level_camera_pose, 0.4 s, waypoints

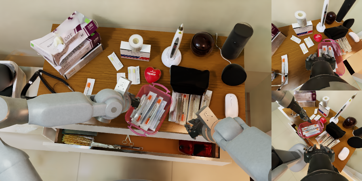R 193 1174 256, -26 91 31, 76 -1 65, 19. L 5 1241 379, 32 88 35, 86 -12 -49, 25. Camera 1305, 0 95 31, 100 0 0
R548794314474591531576499565019 L501810345532588535586488451025

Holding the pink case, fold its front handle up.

R548794314474591531576499565020 L501811345532588536586489451026
